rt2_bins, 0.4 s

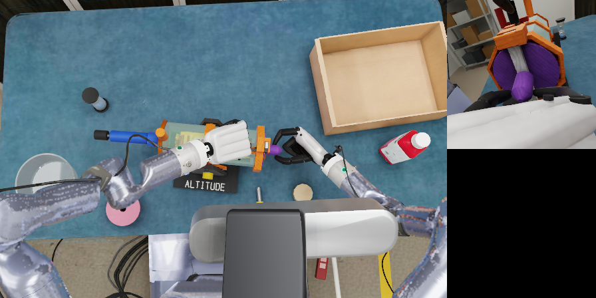R 380 -139 135, -9 98 -20, 96 3 -29, 25, tips -31 82 145, -33 121 145, -39 82 102, -49 85 83, -67 89 77. L 385 -16 221, 0 0 -100, 14 -99 0, 17, tips 37 83 139, 43 117 137, 48 81 97, 58 84 76, 74 85 68. Camera 220 1 1124, 17 0 -99, -3 -100 0

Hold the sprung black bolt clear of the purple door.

0 128 128 128 126 119 128 255 128 128 128 128 128 128 128 128 128 128 128 128 128 128 128 129 134 128 128 128 128 247 128 128 128 128 128 128 128 128 128 128 128 128 128 128 128
